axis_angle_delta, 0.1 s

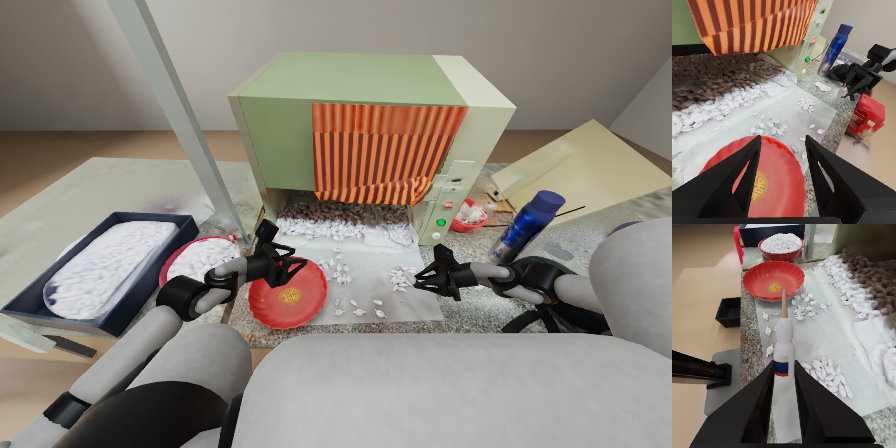R 373 -165 156, 16 81 -56, 98 -21 -2, 23. L 402 158 228, 54 -74 -40, -75 -64 18, 53. Base. Camera 64 58 699, 70 0 -72, 0 -100 0

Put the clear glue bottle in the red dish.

right position: -0.3 1.6 0.2; rotation: 1.00 -0.07 0.05 3.5; gripper: 1.2
left position: -0.9 -1.1 -0.4; rotation: -0.59 -0.40 -0.70 3.9; gripper: 5.5
base: 0.0 0.0 0.0
